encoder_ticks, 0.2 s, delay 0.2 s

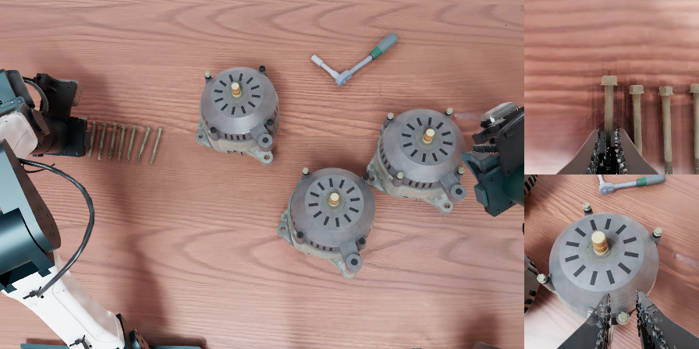R joints -14 65 48 -35 -35 -34, 304 -232 192, 63 42 -65, 54 -84 -2, 18. L joints 27 117 70 -23 15 30, 399 423 22, 42 -5 -91, -8 -100 1, 3. Camera -3 1 921, 35 8 -93, 5 -100 -7
1892,2786,2593,1647,1655,1657,18,2354,3375,2839,1788,2216,2390,3

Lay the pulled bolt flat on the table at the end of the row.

1888,2783,2588,1649,1660,1658,18,2358,3379,2829,1798,2211,2392,0
